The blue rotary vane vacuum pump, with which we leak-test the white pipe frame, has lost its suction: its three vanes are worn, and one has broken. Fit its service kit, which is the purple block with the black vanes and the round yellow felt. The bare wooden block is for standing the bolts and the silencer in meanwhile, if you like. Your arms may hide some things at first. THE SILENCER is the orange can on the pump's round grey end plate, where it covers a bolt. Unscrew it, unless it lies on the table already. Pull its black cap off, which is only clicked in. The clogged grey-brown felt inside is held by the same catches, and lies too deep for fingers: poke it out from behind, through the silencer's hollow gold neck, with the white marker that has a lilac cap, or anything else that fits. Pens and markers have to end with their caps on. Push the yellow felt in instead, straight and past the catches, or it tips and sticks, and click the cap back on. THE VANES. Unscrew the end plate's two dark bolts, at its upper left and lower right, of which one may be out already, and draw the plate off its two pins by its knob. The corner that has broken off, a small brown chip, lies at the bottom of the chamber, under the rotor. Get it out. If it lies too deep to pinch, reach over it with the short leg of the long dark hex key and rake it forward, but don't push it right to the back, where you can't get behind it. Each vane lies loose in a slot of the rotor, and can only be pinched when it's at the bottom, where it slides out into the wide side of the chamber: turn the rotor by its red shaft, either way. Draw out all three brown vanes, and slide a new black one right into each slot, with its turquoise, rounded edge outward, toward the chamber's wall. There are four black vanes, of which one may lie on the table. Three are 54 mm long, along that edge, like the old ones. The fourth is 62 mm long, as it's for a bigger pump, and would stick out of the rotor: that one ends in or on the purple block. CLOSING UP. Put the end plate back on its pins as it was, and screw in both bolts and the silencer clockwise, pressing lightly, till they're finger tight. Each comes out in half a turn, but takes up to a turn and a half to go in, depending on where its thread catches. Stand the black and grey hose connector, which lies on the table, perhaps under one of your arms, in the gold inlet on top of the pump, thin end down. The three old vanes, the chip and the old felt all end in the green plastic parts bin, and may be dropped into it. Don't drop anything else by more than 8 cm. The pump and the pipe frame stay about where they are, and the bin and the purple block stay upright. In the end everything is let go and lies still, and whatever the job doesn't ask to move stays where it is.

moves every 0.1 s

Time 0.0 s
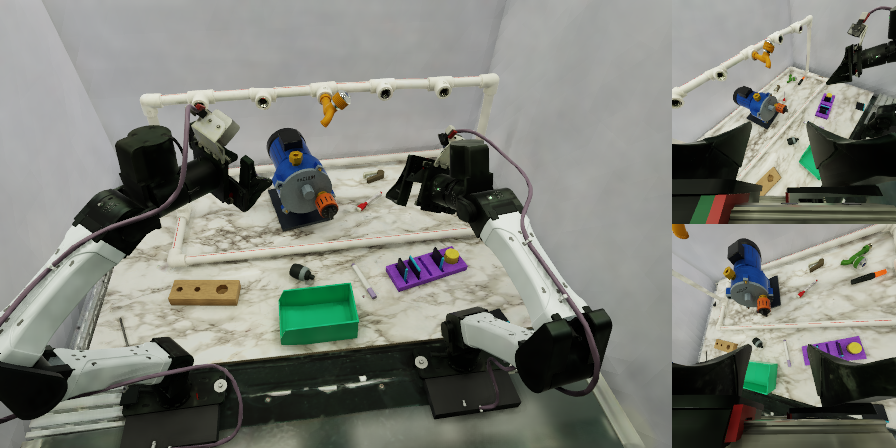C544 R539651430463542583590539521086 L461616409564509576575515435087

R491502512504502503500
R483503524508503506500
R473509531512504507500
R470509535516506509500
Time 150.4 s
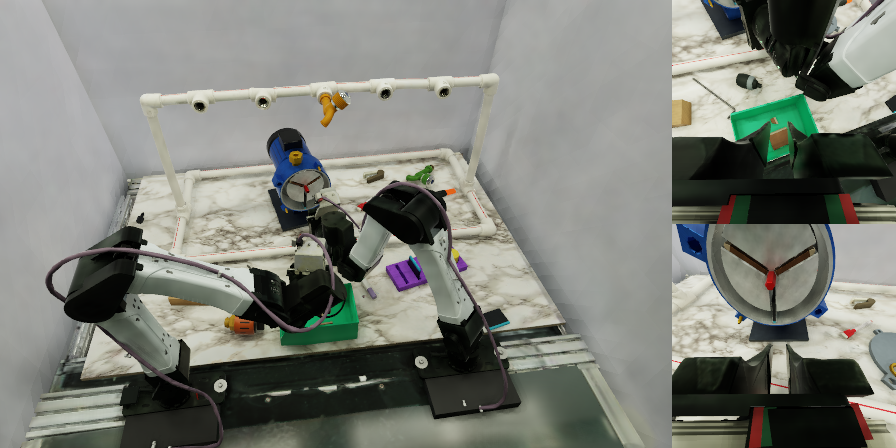C544 R485699463466507594594502534017 L490689395522545586597487481026

R526485479490501499506 L495492520507490485500
R534495483483501495506 L494493523508489482500
R534503485482500493500 L492494522507490484500
R539500486480500493500 L493493524508489482500
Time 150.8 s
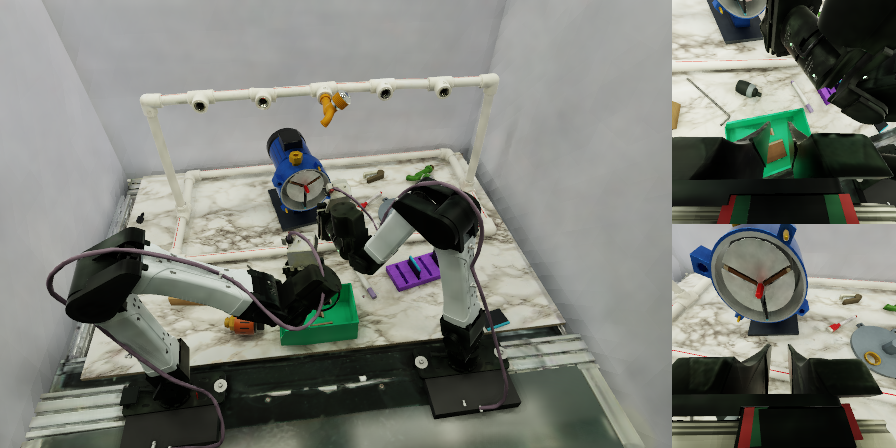C544 R493692459468515593595503532022 L490689401521538590596476488026

R541507484476499491500 L496490525508488479500
R536517482477498490500 L495491521507489482500
R539516480475498489500 L494494523507488482500
R541517477473498489500 L494497524507488482500
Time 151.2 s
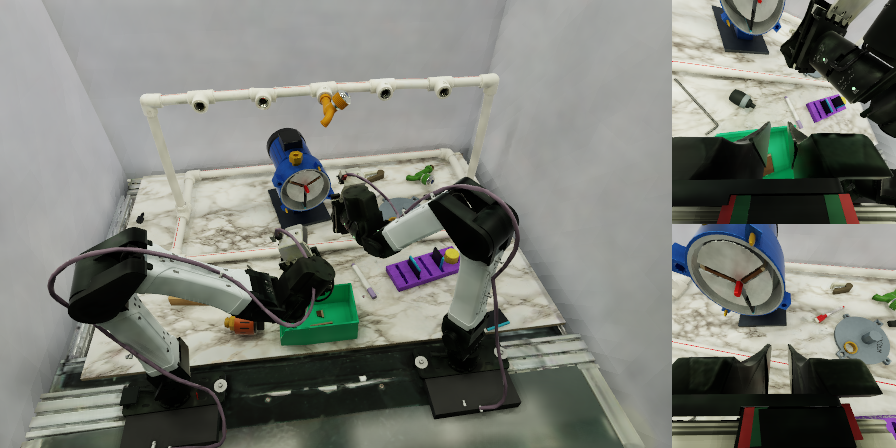C544 R503691457469532589595502532022 L490685408518530594591459495026

R535518479476498490500 L493501520506490486500
R537507480476499491500 L493500522507489484500
R537502479476498492500 L494497523507488481500
R531501482479498493500 L494499520506490484500
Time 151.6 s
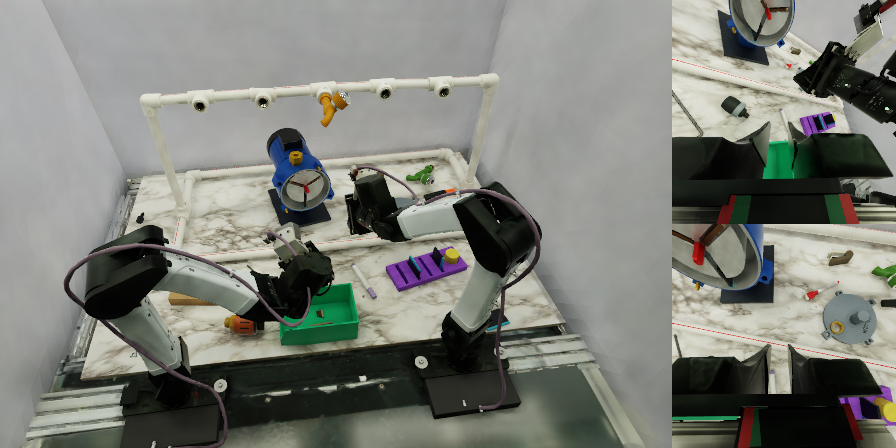C544 R514692454472552581595501532022 L490685414513522597584445501026

R537499479478499493500 L492499522506489483500
R538501476476497491500 L492498522507489481500
R533502477479497492500 L492499518506490484500
R538498477478498492500 L491499520506489483500
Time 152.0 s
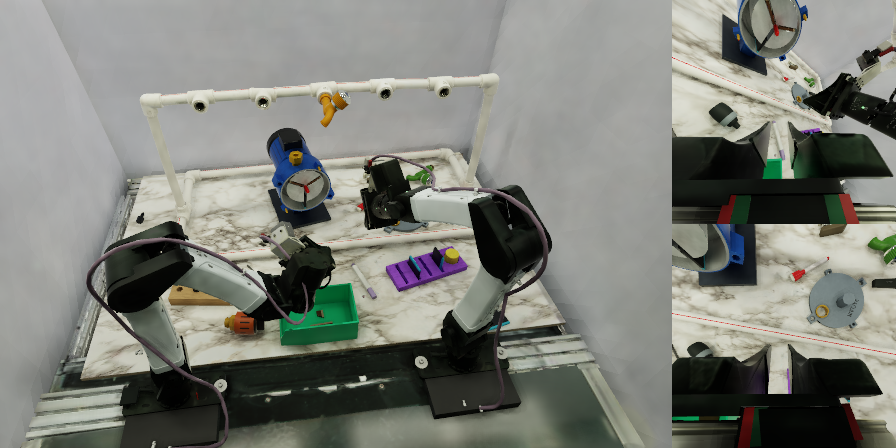C544 R523692452476566572595501531022 L490685420507517598575434506026

R539498473477497491500 L492497521507489482500
R533497476480497493500 L492498518506491485500
R537496475479497492500 L493497520506490483500
R539498470476496491500 L494492522507489480500
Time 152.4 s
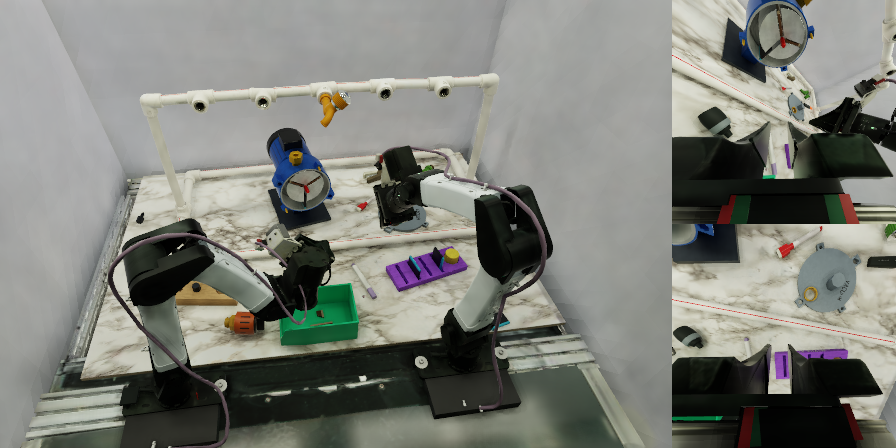C544 R534690449481579558595500531022 L489686427500511599563423509026

R533499473479497493500 L495491519506491482500
R537500473476497492500 L496490522507490481500
R539504468473497491500 L497488523508489479500
R532504471476497492500 L499489520507491482500
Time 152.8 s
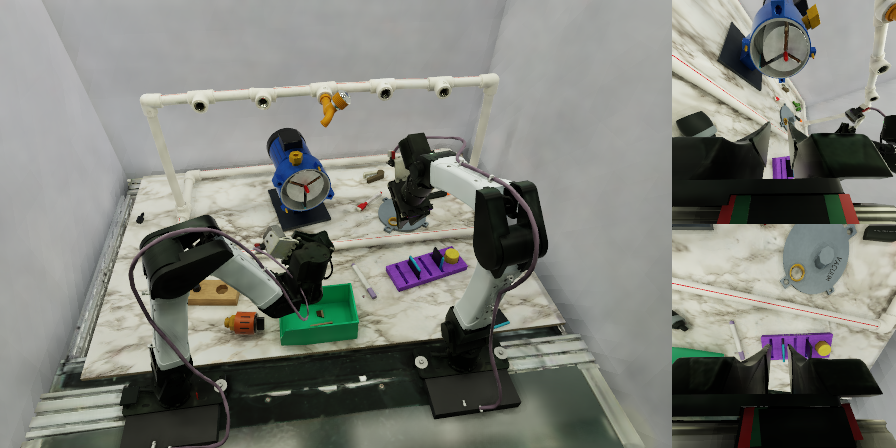C544 R543688447486587547595498532022 L489685432493508599551415510026

R536501469475497492500 L497491521507490481500
R537500466473497492500 L496490522507489480500
R531499470476497494500 L496491519506491483500
R537498469475498493500 L496493521507490482500
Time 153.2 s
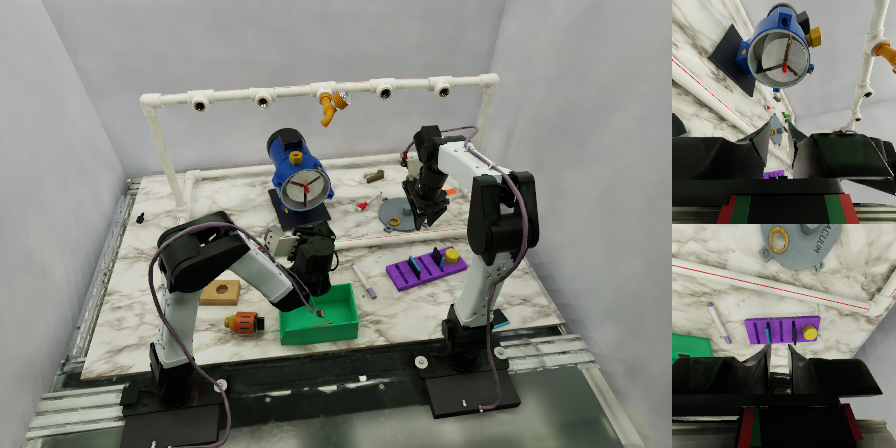C544 R555687444493596529595497532022 L489683439483504598533406509026

R538497464473497492500 L495494521507490481500
R531496468476498494500 L496494519506491484500
R530510469477498494500 L493494526506491483500
R527523468478498494500 L491494532506490482500
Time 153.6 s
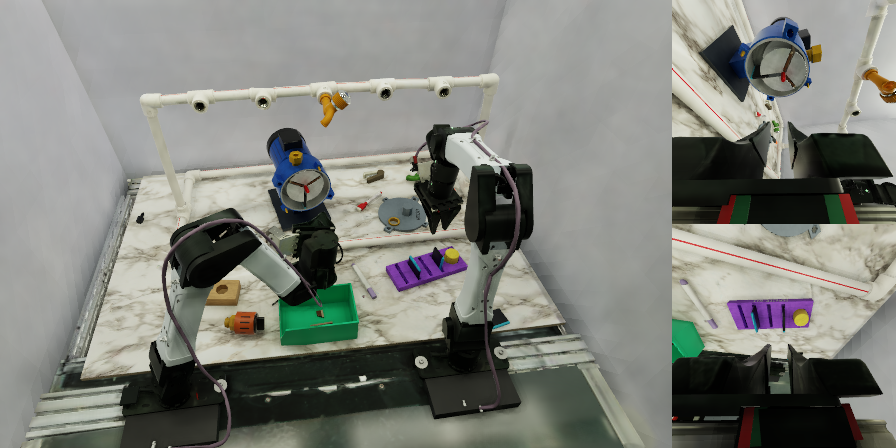C544 R563687441497599514594498534022 L488682445476502597519402507026

R521522472482498495500 L492496528505492485500
R515528474486499496500 L490500529503495491500
R508529477489499498500 L489504525500498497500
R504530481492500499500 L490504527
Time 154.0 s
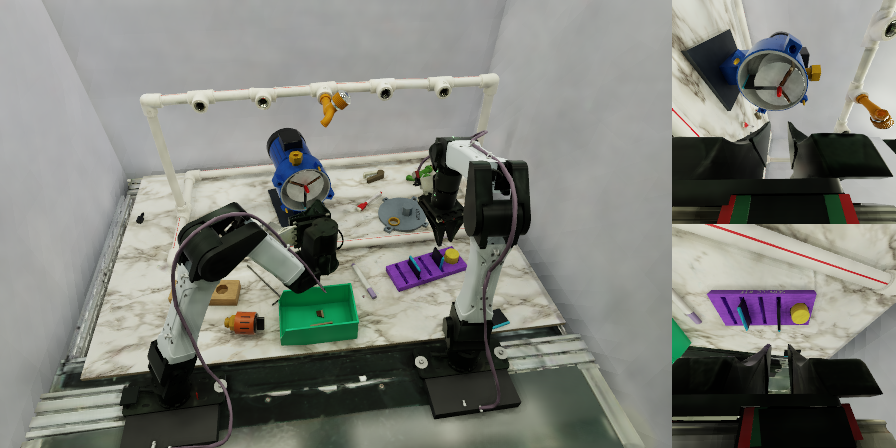C544 R567696437500600504593499536022 L485680455467501594504400502026

R504523486494500499500 L493503522
R504514488495501499500 L498505518499503501500
R503507488495501499500 L501506515498504502500
R503504487495501499500 L502506515498504502500
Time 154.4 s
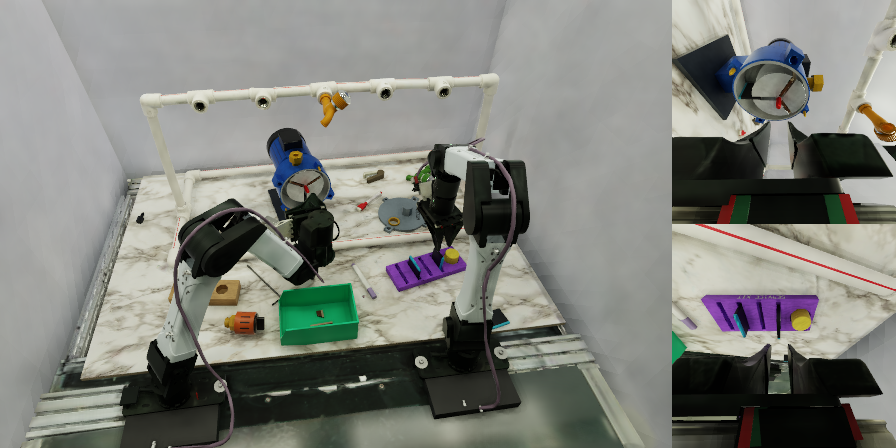C544 R567699438500600505593498536022 L482680461465501594503400502026

R504504484494501499500 L500504515498503502500
R504504483493501499500 L500504513498503502500
R503503484493501499500 L501505512498504503500
R502501488495501499500 L501507511498504503500
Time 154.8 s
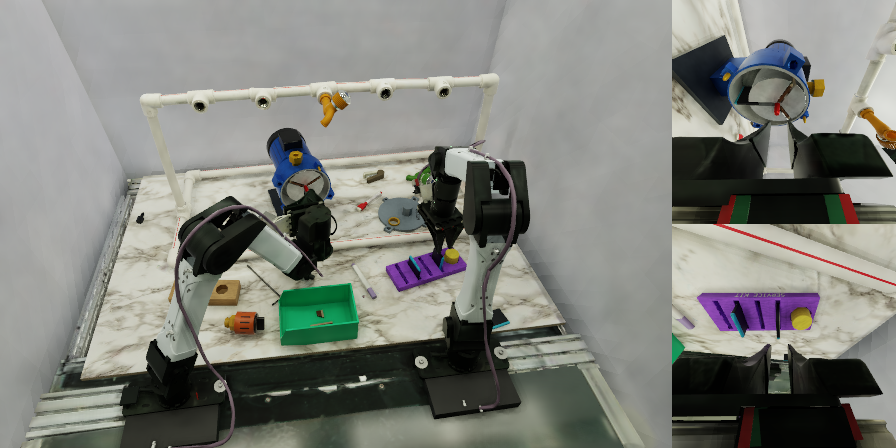C544 R568700436501600503593498536022 L481680464465501594503400502026

R501500491496500500500 L501506512498504503500
R501500493 L502504510498503503500
R500499496 L503503507498503503500
L504503504498503503500
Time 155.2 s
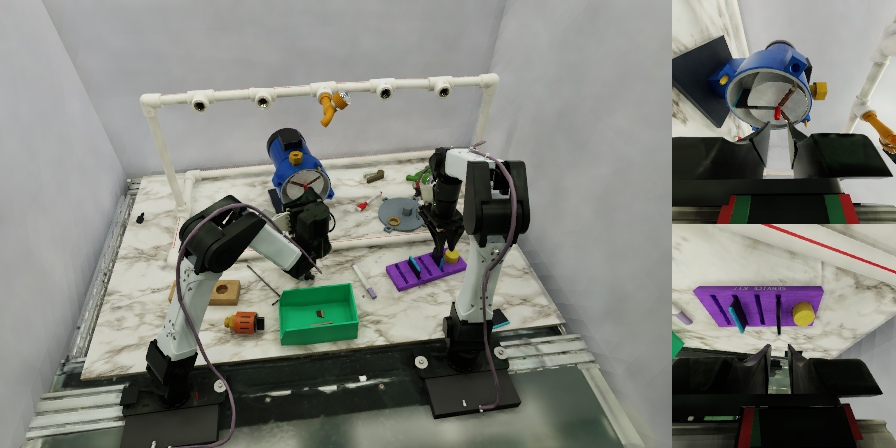C544 R568700434501600499594499535022 L480680466465500594502400501026

L504505503498503503500
L504506503498503503500
L503506503498503503500
L503505502498503503500
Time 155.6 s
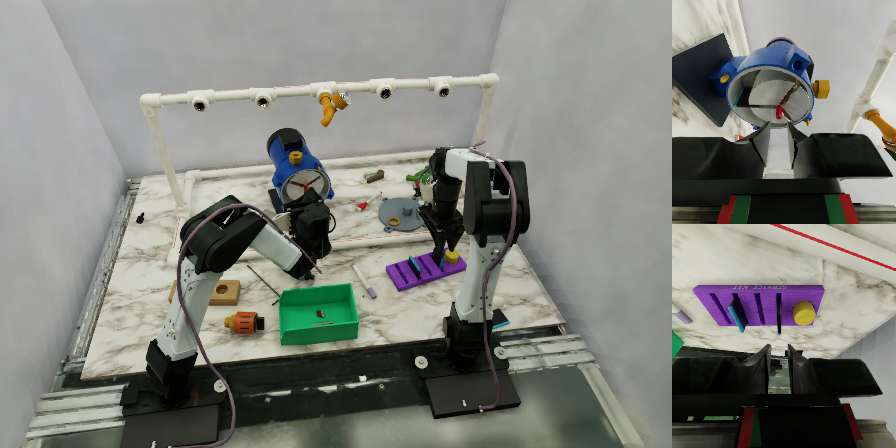C544 R568700434501600499594499535022 L481681467467501594503400502026

L501503501498502503500
L501501501
hold
hold
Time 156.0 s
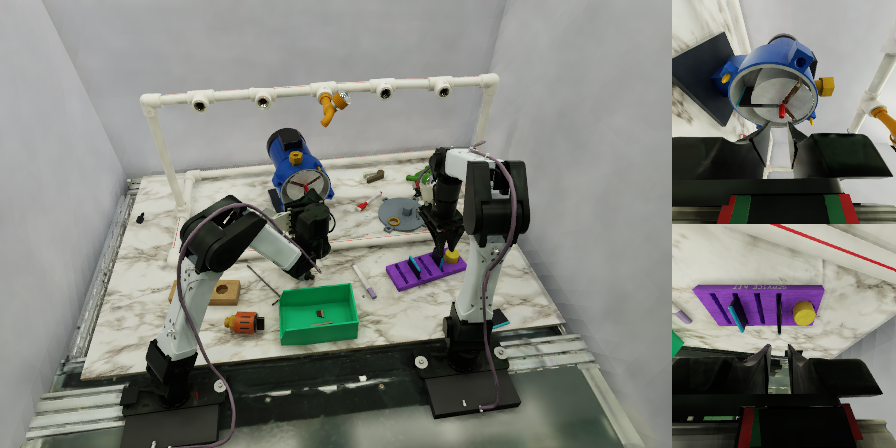C544 R568700434501600499594499535022 L482682467468502595506400504026

L499498500
L499498500
L499497500
L499497499
L499498499
L499498499
L499498499
L499498499
L499498499
L499498499
L499498500
L499498500
L500498500
L500498500
L500498500
R500503501 L500498501
R500506501 L499497502
R499509500 L499497503501501500500
R499511499 L499497504
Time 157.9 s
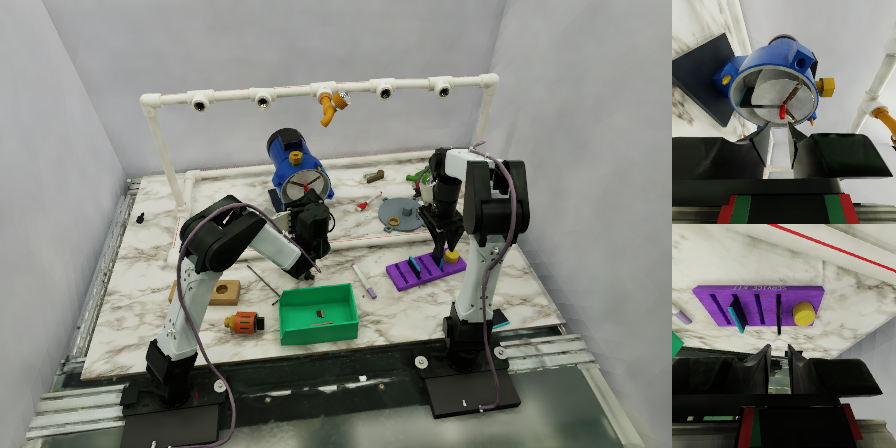C544 R568701434501600499594499535022 L481682467468502595506400504026

R499513499 L499496505502501500500
R500513497 L501496504
R500511496 L502497503
R500508496 L503498502
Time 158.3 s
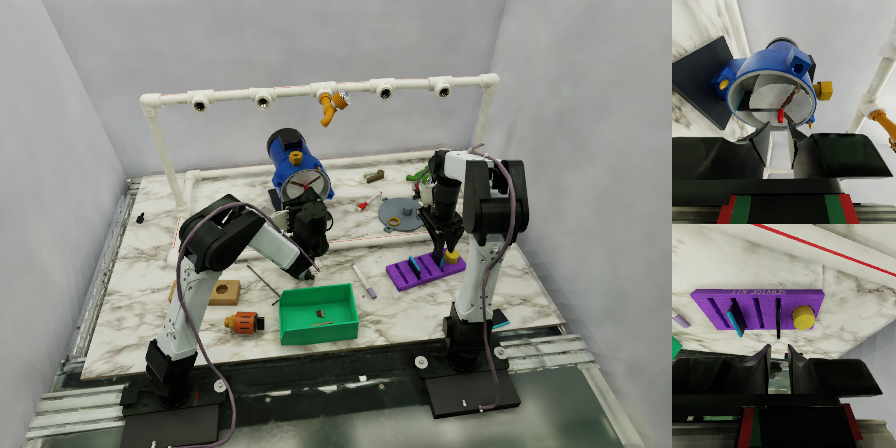C544 R568702435501600500594499535022 L480681468468501595506400503026

R499507496 L503499502
R500506496 L503500502
R500505496 L503500502
R500503498 L503500501
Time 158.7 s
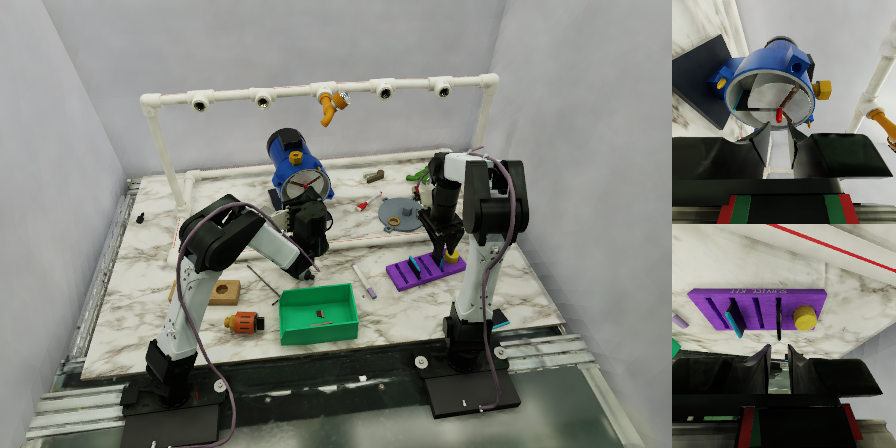C544 R568704434501600499594500535022 L480681468468500595506400502026

R500502499 L502501501
L502502501
L501502501
L501503501
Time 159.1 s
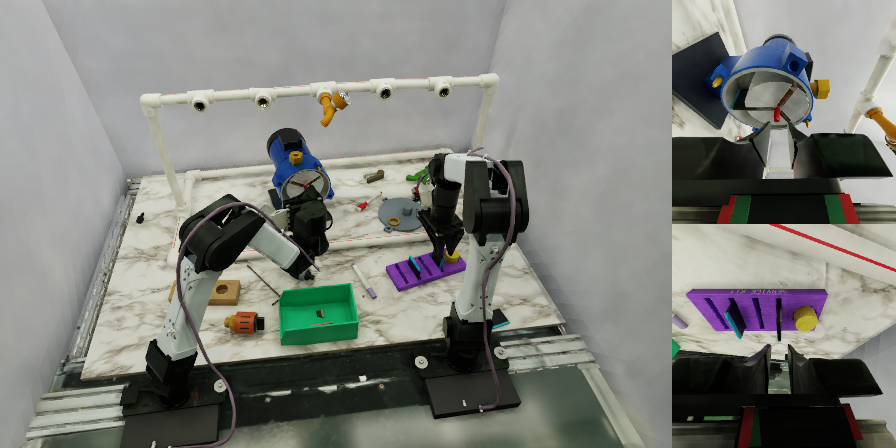C544 R568704434501600499594500535022 L481680468469500595506400501026

L500504500
L500504500
L500504500
L500503500
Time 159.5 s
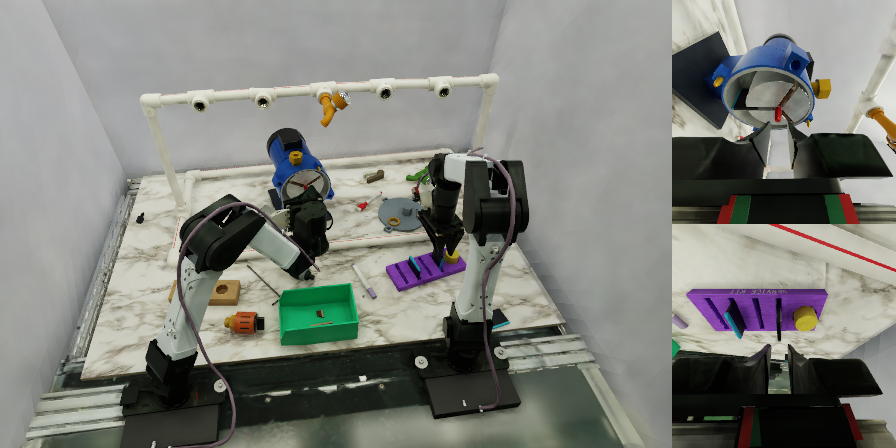C544 R568704434501600499594500535022 L481680468469500595506400502026

L500502500
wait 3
R500504500 L499500503
R500507500 L498500506
R500509500 L497500508
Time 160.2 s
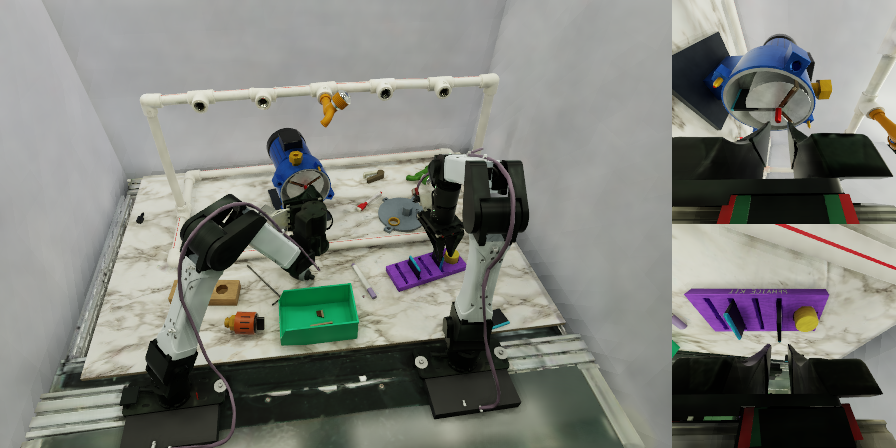C544 R568705433501600498594500535022 L481680469469500595506400502026

R500510501 L497501508
R499510502 L497502508
R499510503 L499503508
R500508503 L500503506
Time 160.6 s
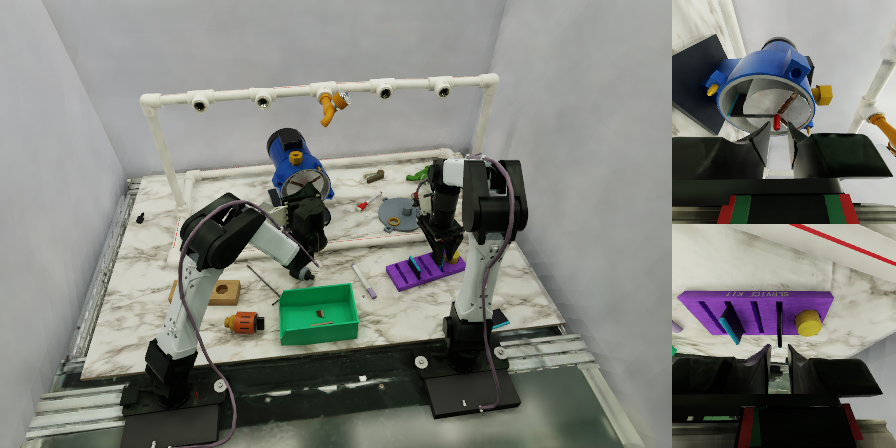C544 R568708433501600498594500535022 L479680472468499595505400501026

R500505503 L500503504
R500502503 L501503501
R500500503 L501503500
R500500502 L501503500
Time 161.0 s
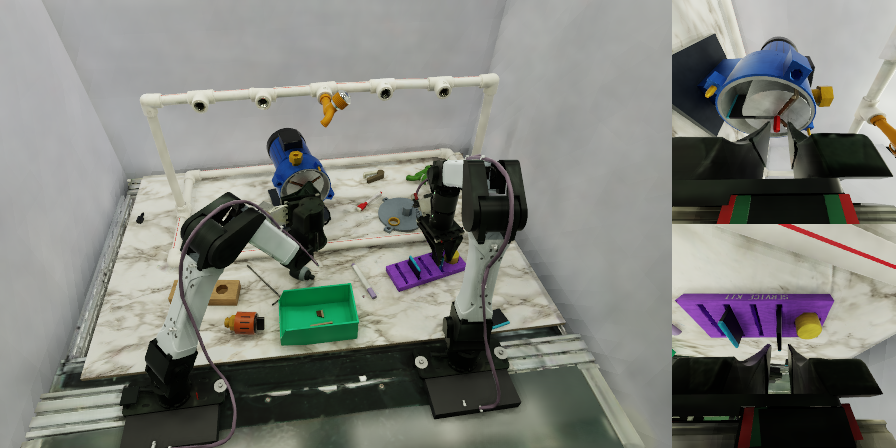C544 R568709433501600498594500535022 L479680472469499595505400501026

L501503500
L501503500
L501502500
hold
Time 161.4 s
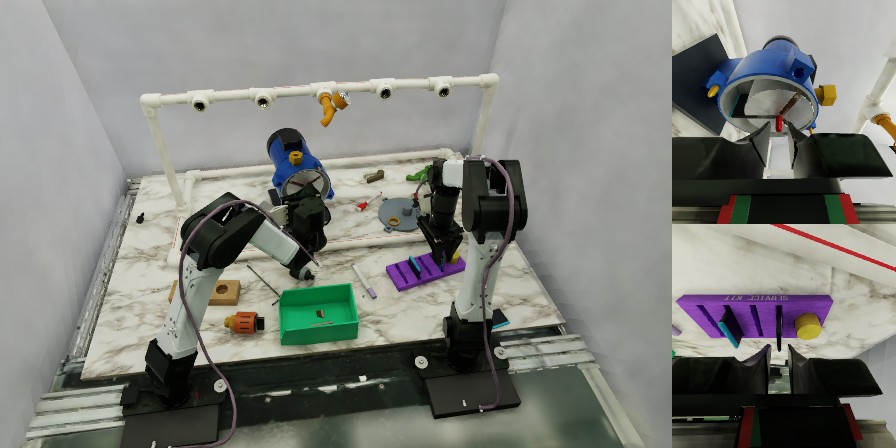C544 R568709434501600499594500535022 L480681472469500595506400502026

hold
hold
hold
L500499500501500499474
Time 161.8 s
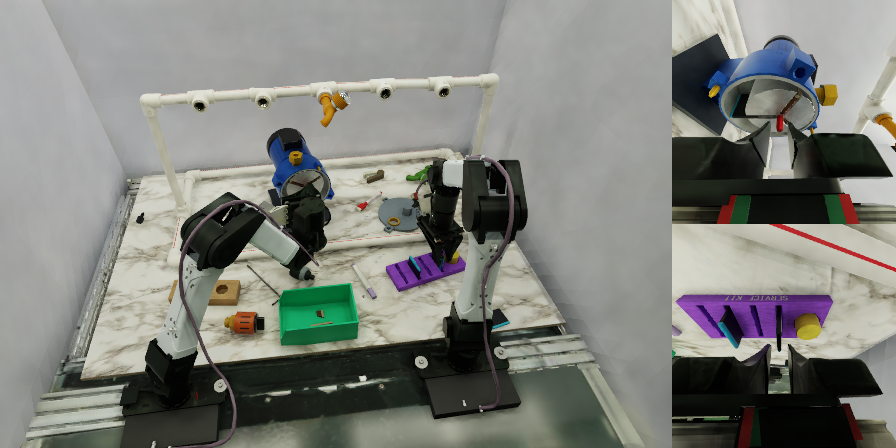C544 R568709434501600499594500535022 L480681472469500595506400502021

L500499500501500499474
L500499500501500499484
L500499500500500500491
L500499500500500500491
L500499500500500500491
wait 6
L500499500494499518491
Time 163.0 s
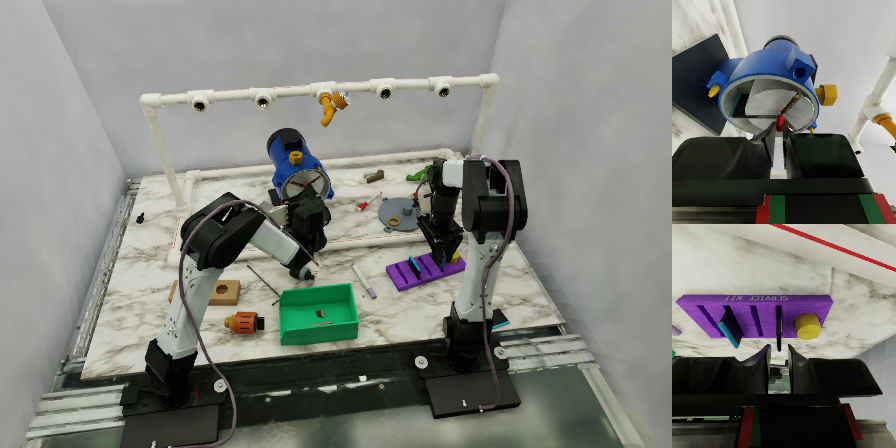C544 R568709434501600499594500535022 L480681472469500595507400502009

L500498500488499537491
L500498500482499554491
L500498500477499564491
L501498500475500569491
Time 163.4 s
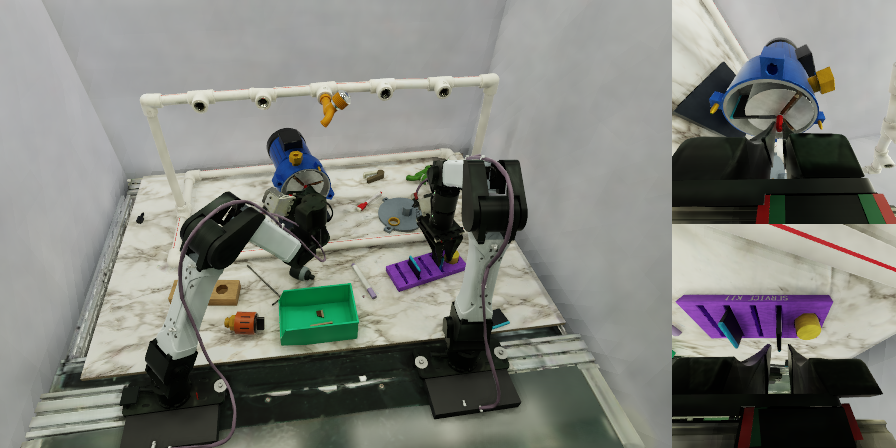C544 R568709434501600499594500535022 L480681472467499594540409513009

L501498500473500572491
L501498500473501572491
L501498501472501573491
L501499501473501572491
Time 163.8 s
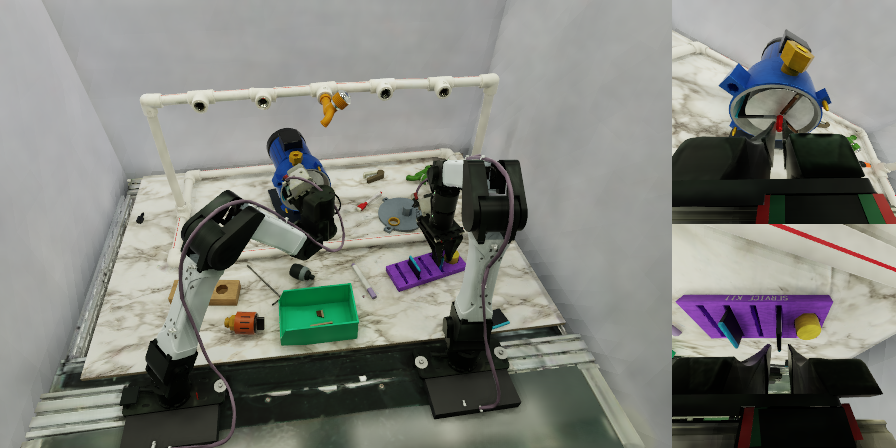C544 R568709434501600499594500535022 L480681473467499594585457530009

L501498501474501571491
L502498501475501570491
L502499501475501570491
L501499501482501551491
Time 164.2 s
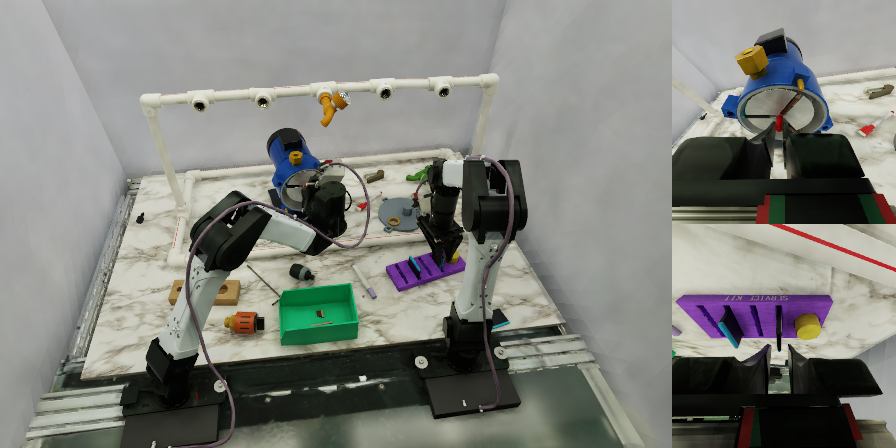C544 R568709434501600499594500535022 L480681473467500594591527532009

L501498500489501532491
L501498500494501516515
L501499500497501508515
L501498500499501504514
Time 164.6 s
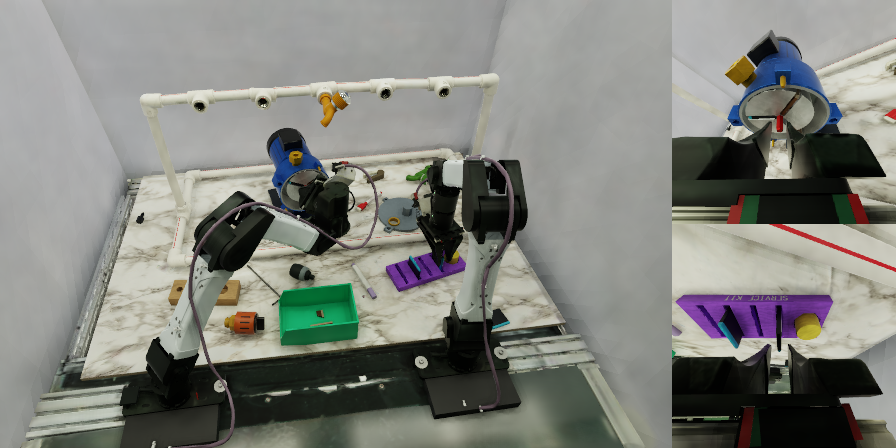C544 R568709434501600499594500535022 L480681473468500595581553527022

hold
hold
hold
hold
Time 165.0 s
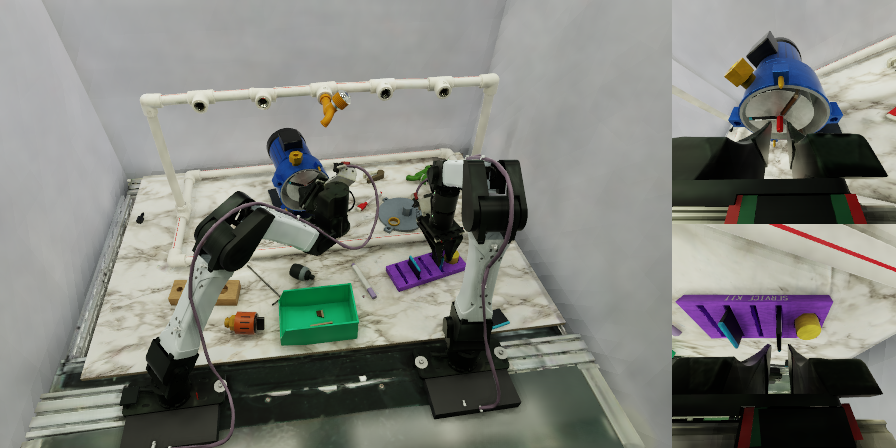C544 R568709434501600499594500535022 L480681473468500595579555527023

hold
hold
hold
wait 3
L505501487500500498500
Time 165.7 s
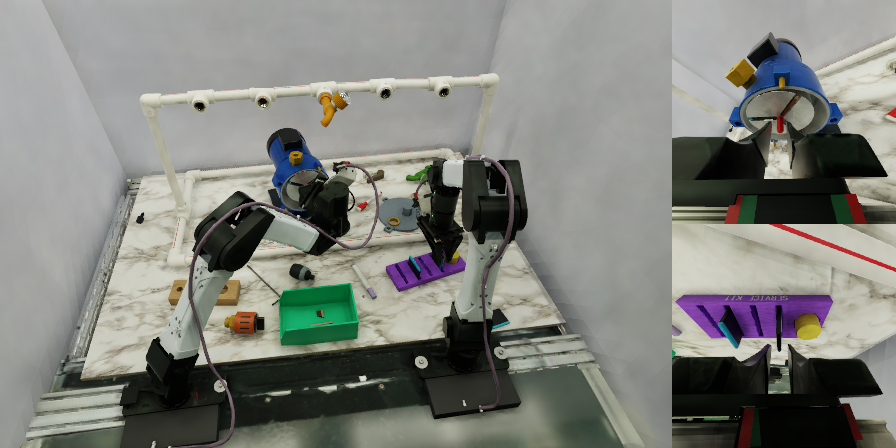C544 R568709434501600499594500535022 L480681473468499595580554527023

L510503473
L508510471502499491500
L507515470504499485500
L501514478508498478500
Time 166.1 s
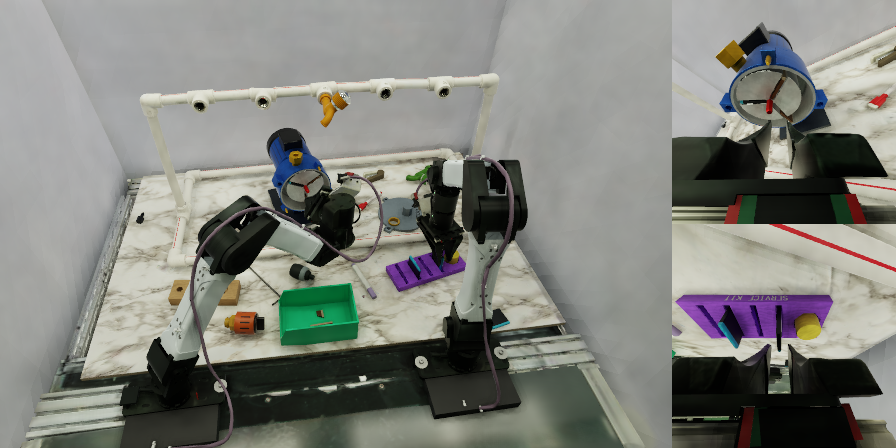C544 R568709434501600499594500535022 L484686466471501596584549525023

L496513484509497474500
R500500500500500501478 L495514486510497473500
R500500500500500501478 L497516485510497472500
R500500500500500501487 L499518485510498473494
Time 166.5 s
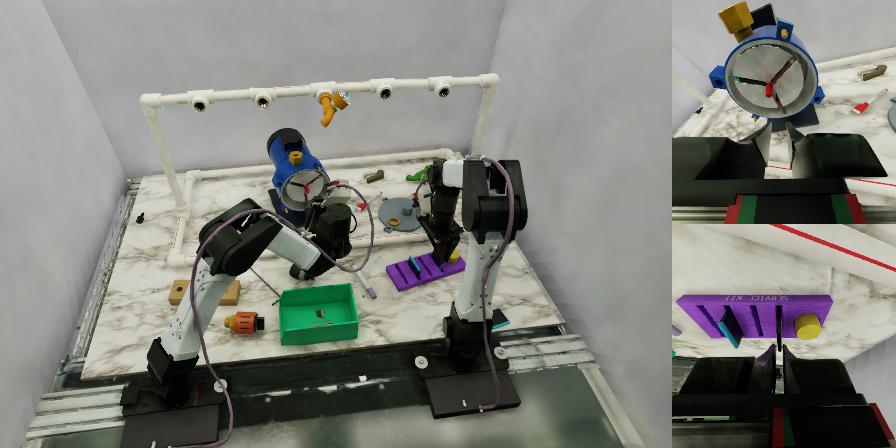C544 R568709434501600499594500535006 L484690464470500595592528528023

R499500500500500501495 L499521486509498473494
R499500500500500501495 L495519498507498479500
R499500500500500501495 L491517508504497486500
L488514515502497491500
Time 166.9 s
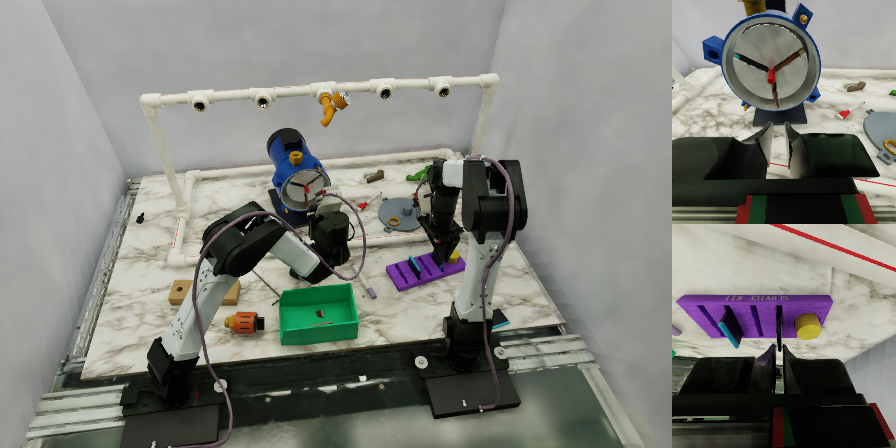C544 R568709434501600499594500535006 L485694463470500595595504530018

L489509512501498495500
L491503514501499497500
L495499513
L498499513
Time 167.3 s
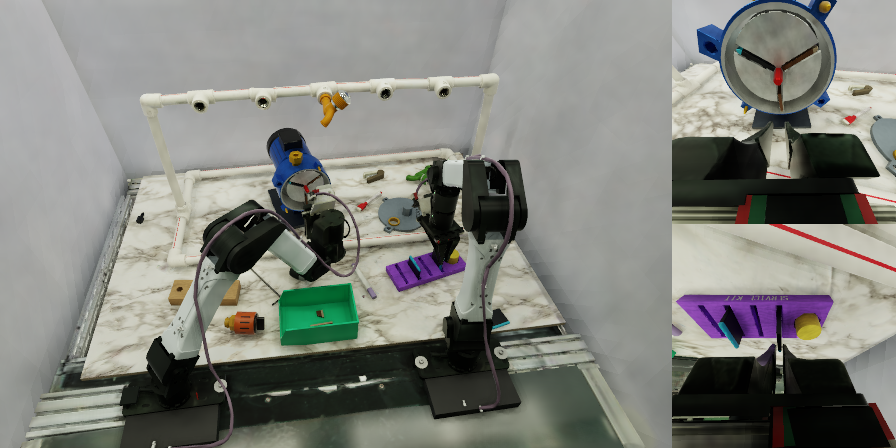C544 R568709434501600499594500535006 L482696467469500595595500531018

L497500512
L496501511
L496501511
L496502511
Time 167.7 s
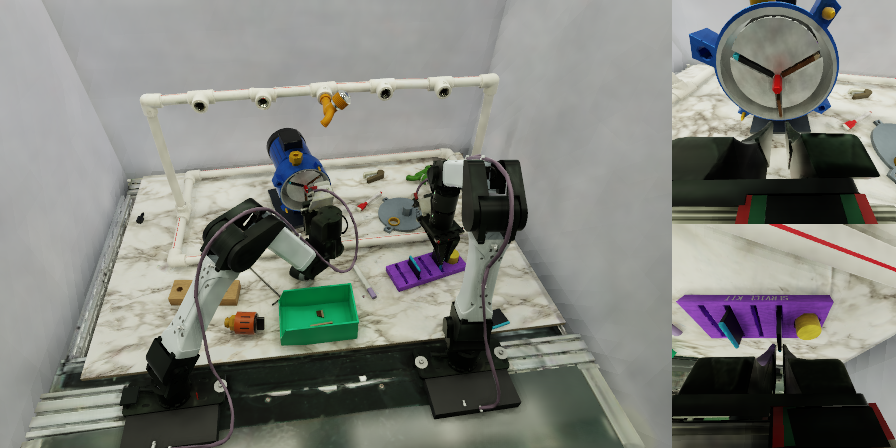C544 R568709434501600499594500535006 L481695469469499595595499531018

L496502509
L497503506
L498503503
L499503502
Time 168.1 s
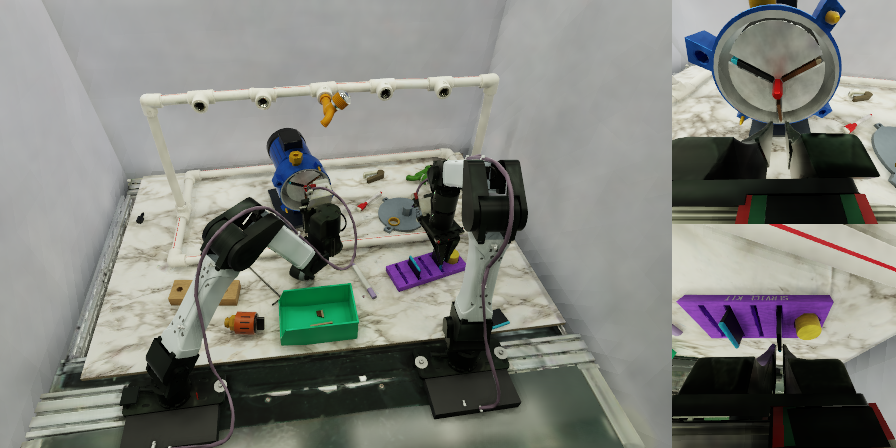C544 R568709434500600499594500535006 L481695471469499595595499531018

L499503502
L499503502
L498504502
L498504501
L498503500
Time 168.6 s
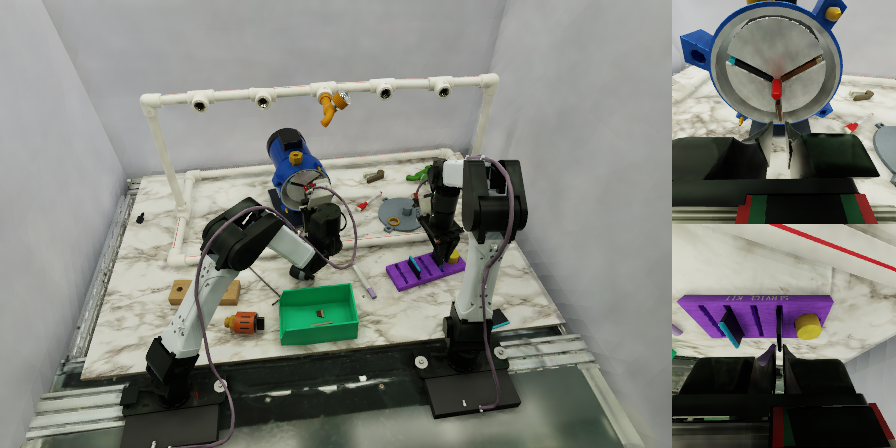C544 R568709434500600499594500535006 L480696472469500595595500531018

hold
hold
hold
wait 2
R500487500
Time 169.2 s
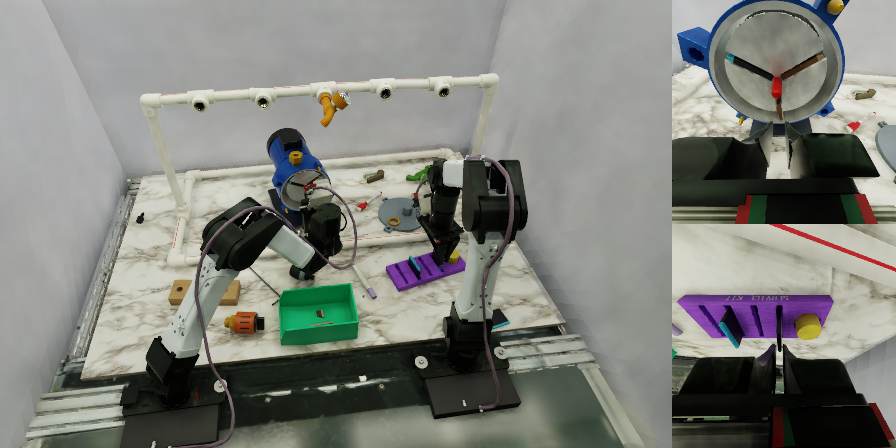C544 R568709434500600499594500535006 L480696472469500595595501531018

R500474500
R500459501
R502451500
R503450496
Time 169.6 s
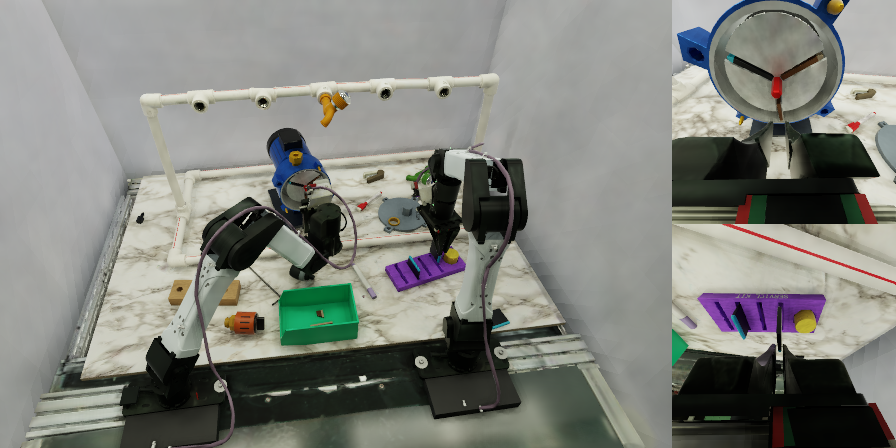C544 R567701436497600499594503535006 L480696472469500595595501531018

R505462492500500497495
R505466490500500496495 L499500501
R506469491500500496495 L499500502
R506469494501500496495 L499500503500499499500
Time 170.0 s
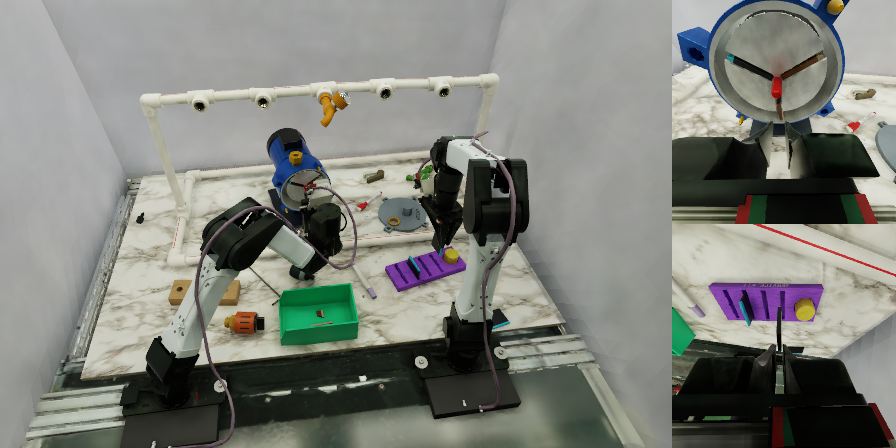C544 R567694435497600498594504535006 L480696472469500595595500531018

R506470496502500496495 L499500504
R506473495502500496495 L498500504
R506475494502500496495 L498501504
R505476495502500496495 L497502503
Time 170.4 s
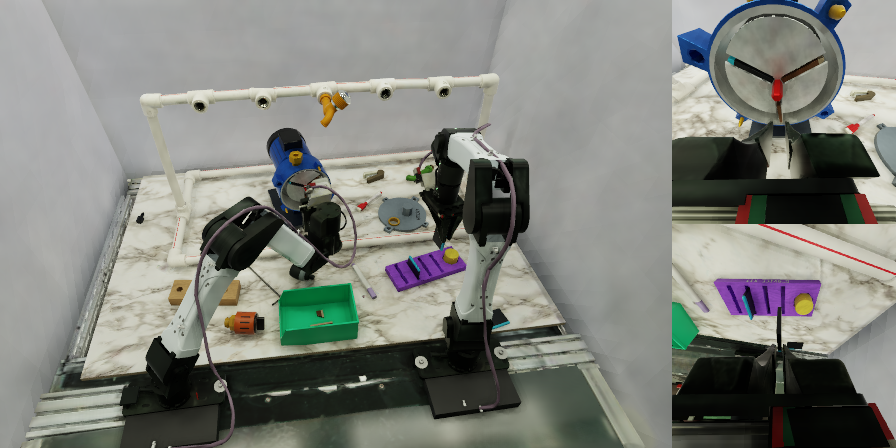C544 R567690435497600497594504535006 L480696472468500595595499532018

R505476496502500496495 L498502503499500500500
R505477497503500496495 L499502504
R505479496503500496495 L499502503
R505483496502500496495 L499501503
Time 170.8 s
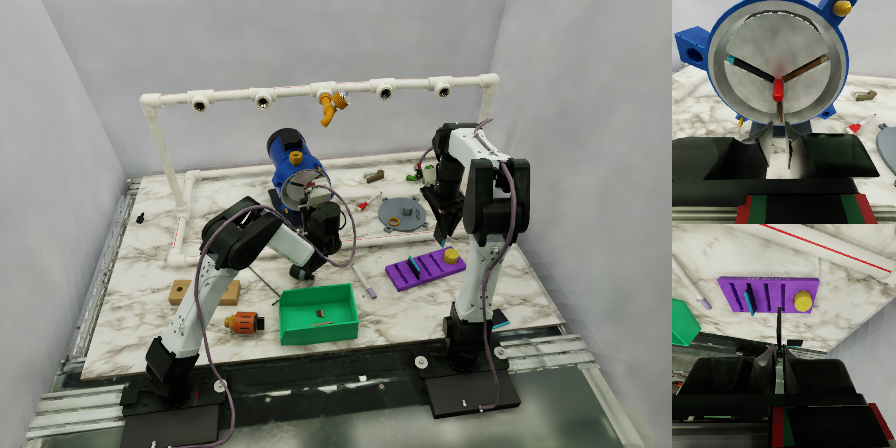C544 R567687435497600498594504535006 L480696473468501595595499532018

R505485496502500496495 L500501502
R505486497503500496495 L500500502
R505487497503500496495 L500500502
R505488497503500496495
